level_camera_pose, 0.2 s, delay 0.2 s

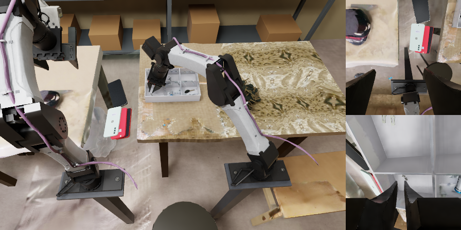R -84 743 631, -28 93 24, 93 32 -17, 11. L -339 473 498, -5 88 47, 100 1 8, 87. Camera 777, 1 83 55, 100 -1 0
R479686408472593524593532483011 L415618375495588547600501508087

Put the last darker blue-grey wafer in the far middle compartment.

R482665403474594522595529488024
